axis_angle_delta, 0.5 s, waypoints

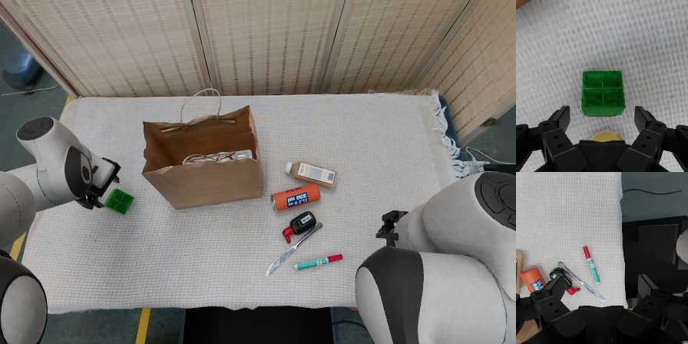R 329 -265 317, -1 0 -100, -100 4 1, 85. L 526 439 95, -3 2 -100, -95 30 3, 75. Camera 224 -29 908, 43 3 -90, 5 -100 -1

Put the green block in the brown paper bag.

left position: -0.2 -0.4 -0.3; rotation: -0.58 -0.81 -0.09 2.0; gripper: 7.6
